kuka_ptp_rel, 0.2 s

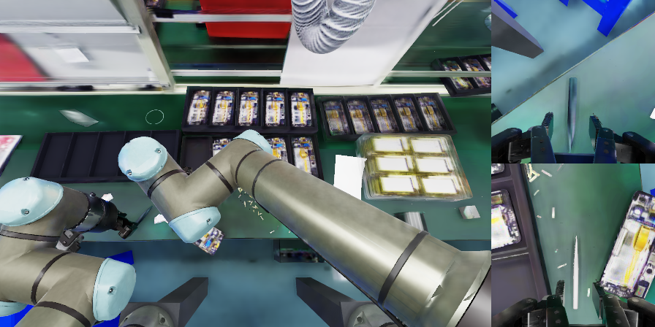R joints 132 -62 96 -125 -90 -37, 370 215 66, 0 1 -100, -99 17 0, 33. L joints 80 -106 146 -130 -91 27, 298 385 66, 0 0 -100, 59 80 0, 44. Camera 235 43 699, 36 -1 -93, 0 -100 0

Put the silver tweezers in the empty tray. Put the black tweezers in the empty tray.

R: PTP_REL {A1 -0.06, A2 -0.06, A3 0.07, A4 -0.06, A5 0.00, A6 0.12}
R: GRIP(33.8)
L: PTP_REL {A1 -0.02, A2 -0.02, A3 -0.06, A4 0.11, A5 0.02, A6 -0.04}
